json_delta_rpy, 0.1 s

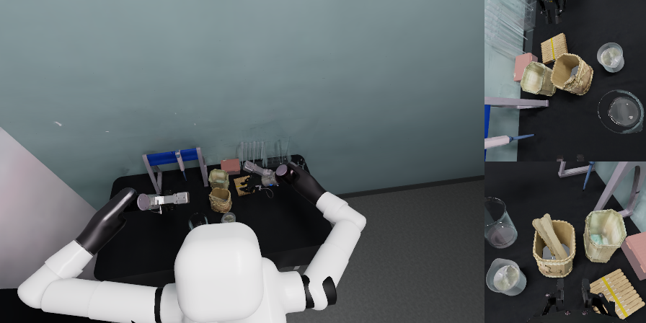R 533 -70 187, 23 75 -62, 96 -27 3, 24. L 437 240 268, 46 -36 -81, -88 -5 -48, 18. Camera -111 -24 1213, 62 -4 -79, -8 -100 -1

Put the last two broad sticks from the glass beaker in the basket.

{"right": {"position": {"x": 0.0, "y": 0.0, "z": 0.8}, "grip": 0.34}, "left": {"grip": 0.27}}
